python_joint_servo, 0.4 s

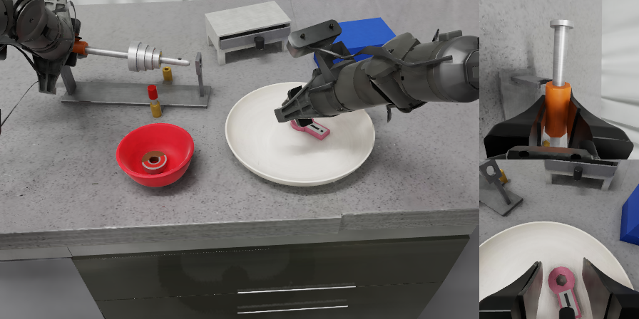R joints 16 91 -51 53 11 -61, 400 -142 49, 66 34 -67, 47 -88 1, 47. L joints -13 103 -81 24 29 -111, 503 221 96, 72 5 -69, 69 -17 71, 24. Camera -133 -34 480, 69 -1 -72, -4 -100 -2
right.servo_j([0.272, 1.583, -0.890, 0.933, 0.197, -1.067])
right.gripper.move(0.047)
left.servo_j([-0.233, 1.790, -1.409, 0.421, 0.499, -1.945])
left.gripper.move(0.024)

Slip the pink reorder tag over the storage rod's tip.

right.gripper.move(0.048)
left.servo_j([-0.263, 1.793, -1.415, 0.459, 0.514, -2.000])
left.gripper.move(0.000)
